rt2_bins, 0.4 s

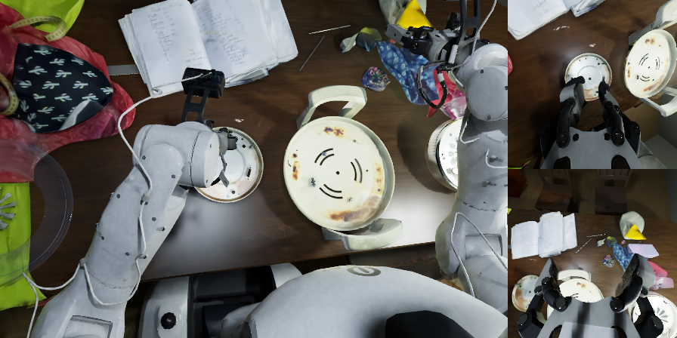R 560 -253 323, 82 10 -56, 14 -99 2, 120. L 391 109 163, 41 -35 -84, -21 -93 28, 23. Camera 158 205 858, 22 -22 -95, -6 -97 22

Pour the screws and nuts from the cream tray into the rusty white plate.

0 128 128 128 128 128 128 0 124 84 115 122 148 127 208
